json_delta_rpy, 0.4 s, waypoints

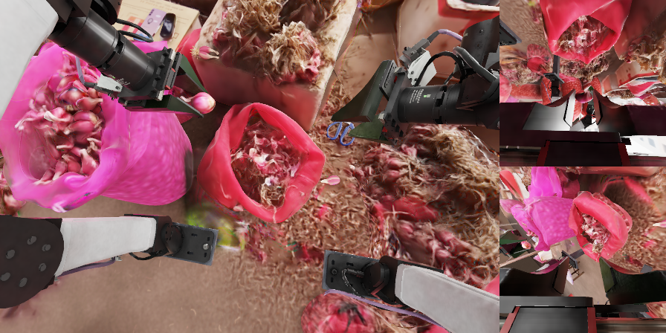R 286 -117 452, 29 69 -66, -5 -68 -73, 64. L 253 163 523, 5 -35 -93, 100 -5 7, 37. Camera 59 4 871, 26 13 -96, 17 -98 -8

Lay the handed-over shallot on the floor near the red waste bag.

{"right": {"position": {"x": -14.2, "y": 62.6, "z": 36.3}, "rotation": {"roll": 10.0, "pitch": -2.6, "yaw": 2.5}}, "left": {"position": {"x": 19.4, "y": -72.8, "z": -19.0}, "rotation": {"roll": -14.9, "pitch": -3.1, "yaw": -5.5}, "grip": 0.31}}
